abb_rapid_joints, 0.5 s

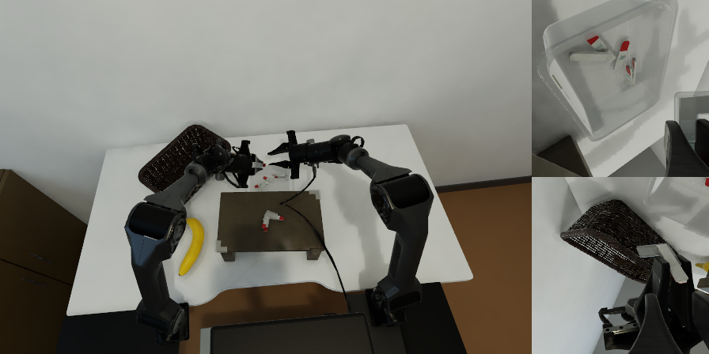R joints 14 113 -74 80 52 37, 423 -24 166, 25 82 -51, -89 0 -45, 29. L joints -26 114 -80 -43 35 -65, 426 24 127, 37 -58 -73, 84 -12 52, 14. Camera -108 25 924, 52 -2 -85, -7 -100 -2
T_ROB_R: MoveAbsJ [14.5,112.8,-74.3,79.6,51.8,37.2], vmax, fine, tool0;
T_ROB_R: g_MoveTo 29.1;
T_ROB_L: MoveAbsJ [-25.9,114.4,-79.7,-42.9,35.4,-65.0], vmax, fine, tool0;
T_ROB_L: g_MoveTo 14.5;

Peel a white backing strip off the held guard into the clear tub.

T_ROB_R: MoveAbsJ [14.0,112.3,-72.1,81.4,51.3,31.8], vmax, fine, tool0;
T_ROB_R: g_MoveTo 29.6;
T_ROB_L: MoveAbsJ [-27.4,113.9,-80.5,-39.9,32.6,-77.2], vmax, fine, tool0;
T_ROB_L: g_MoveTo 0.0;
